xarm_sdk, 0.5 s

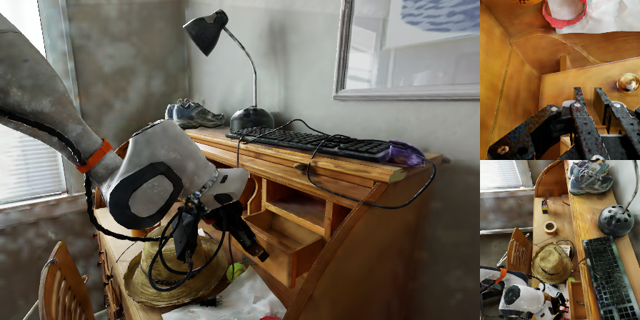R 649 -389 213, 50 -34 -80, 56 83 0, 14. Camera 246 -654 524, 76 61 -22, 63 -78 0
arm.set_servo_cartesian([649.1, -388.7, 212.5, -180.0, 37.3, 146.1])
arm.set_gripper_position(142)

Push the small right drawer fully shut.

arm.set_servo_cartesian([716.1, -409.1, 212.8, -180.1, 38.0, 145.3])
arm.set_gripper_position(143)
